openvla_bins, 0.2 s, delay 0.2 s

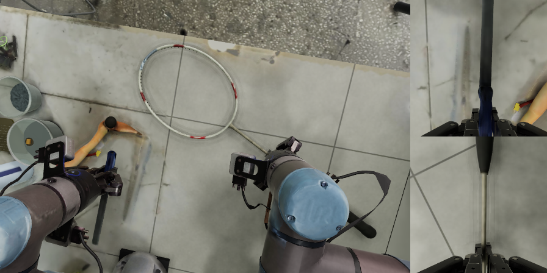R 156 48 609, 8 -12 99, -60 78 14, 7. L -224 81 592, 8 -12 99, -97 -24 5, 19. Camera 642, -9 12 -99

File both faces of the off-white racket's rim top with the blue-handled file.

129 128 129 128 128 127 0 128 128 128 128 128 128 1
